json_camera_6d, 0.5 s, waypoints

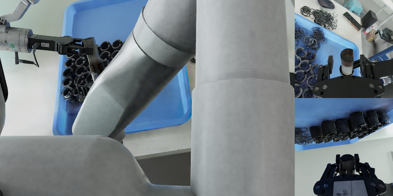R -120 -42 753, -17 -30 94, -96 25 -10, 28. L -145 -125 720, 99 9 13, 8 40 -91, 55. Camera 703, -18 -51 -84
{"right": {"position": [-0.120, -0.042, 0.753], "rotation": [0.207, 0.920, 0.333, -0.963, 0.251, -0.097], "gripper": 0.028}, "left": {"position": [-0.145, -0.125, 0.720], "rotation": [0.130, -0.912, -0.390, 0.083, 0.402, -0.912], "gripper": 0.055}}

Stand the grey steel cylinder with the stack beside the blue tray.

{"right": {"position": [-0.120, -0.042, 0.752], "rotation": [0.206, 0.920, 0.334, -0.963, 0.251, -0.095], "gripper": 0.000}, "left": {"position": [-0.139, -0.123, 0.720], "rotation": [0.135, -0.910, -0.392, 0.086, 0.405, -0.910], "gripper": 0.000}}
